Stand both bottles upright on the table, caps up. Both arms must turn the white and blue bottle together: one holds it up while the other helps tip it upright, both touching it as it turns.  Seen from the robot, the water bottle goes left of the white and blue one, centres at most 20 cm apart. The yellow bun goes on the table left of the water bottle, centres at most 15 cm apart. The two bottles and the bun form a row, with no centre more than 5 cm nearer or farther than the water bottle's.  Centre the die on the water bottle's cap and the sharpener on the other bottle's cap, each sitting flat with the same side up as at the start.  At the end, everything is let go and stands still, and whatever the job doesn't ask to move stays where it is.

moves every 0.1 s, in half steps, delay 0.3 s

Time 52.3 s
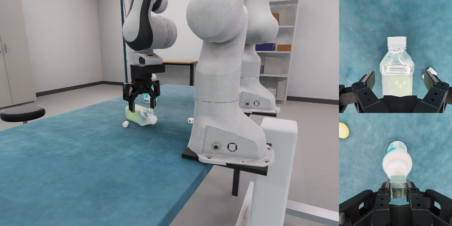C516 R479520541521598499501501600022e569404515 L477556453501600500422500437078e526403407

R475518498 L503524512
R477516498 L503518512
R477514498 L503516512
R477514498 L503514512
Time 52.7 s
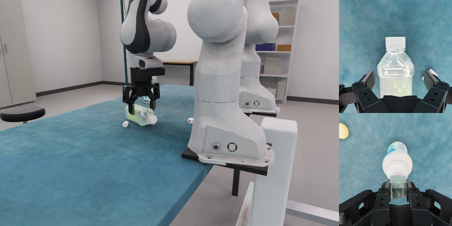C516 R479521541521598499501501600022e568404515 L477559452500600499422500437078e523403409

R477514498 L504514511
R478512499 L505514509
R485510500 L504510506
R491506500 L501506503
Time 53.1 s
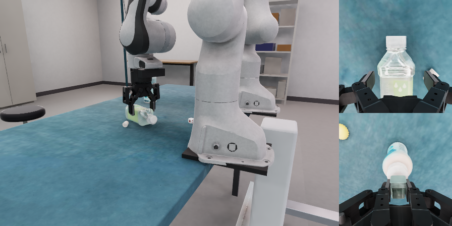C516 R478522541521598499502501600022e567404514 L477559453500600499422500437078e521403409

R496502500
hold
R504500500 L498496499
R506500501 L498496499
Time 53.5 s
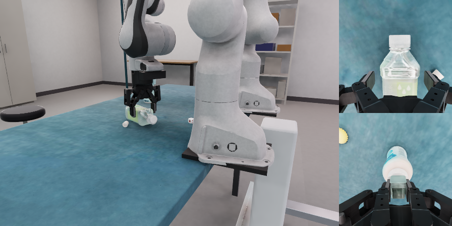C516 R475523541521598500501499600022e564405513 L477561454501600500422500437078e519404410

R506500501
R506500501
R506500501
R504500500
R504500500
R504500500
R504500500
R504500500
R504500500
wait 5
L502500496
R501498498500500500529 L504500495500502500460
R500498500500500500529 L504502495500502500460
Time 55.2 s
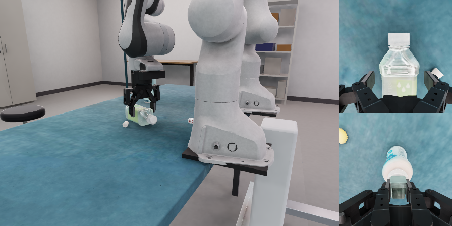C516 R475523541521598500501500600022e564405513 L477561454500600500422500437078e519404410

R500498500500500500529 L504502495500502500460
R500498500500498500522 L503500497500502500460
R496494500501498503510 L503500497500502500460
R493494501 L503502497500502500460
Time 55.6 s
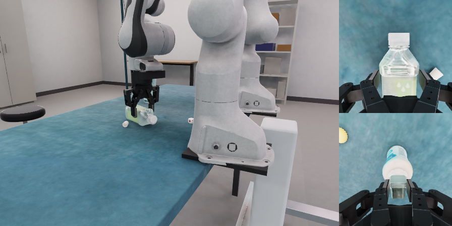C516 R476523541521598500501500600028e564405513 L477561454500600500422500437062e519404410

R493494501 L503502499500502500460
R493494501 L503502499500502500460
R496496500 L503502499
L503502499
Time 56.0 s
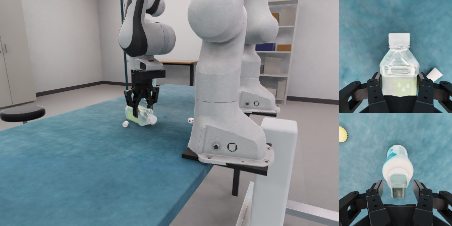C516 R476524541521598500501500600050e564405513 L477560454500600500422500437047e519404410

hold
hold
R497490501 L503482499
R497478503 L503460499
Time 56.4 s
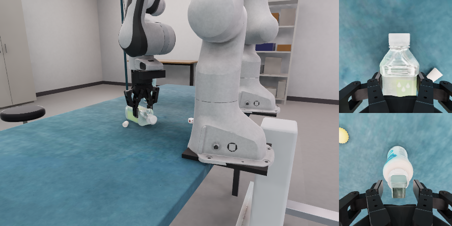C516 R476523541520598500501500600050e565404513 L477560454500600500422500437047e519404410

R494460499 L501440503499490488490
R495446498 L497420512499482482490
R507444479502504496500 L487412529499474473490
R518448460503508497500 L480410546502470466490
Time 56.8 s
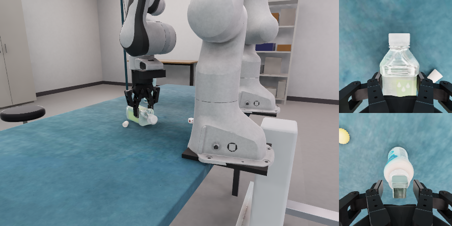C516 R475522540519598499501500600050e566404513 L478560453502600499421501438047e522404409

R534470439505516498500 L478420560505466460490
R547490425506520501500 L477432571504466458490
R556512418506522501500 L478448580502464455490
R563524417505522502500 L477460586501462452490
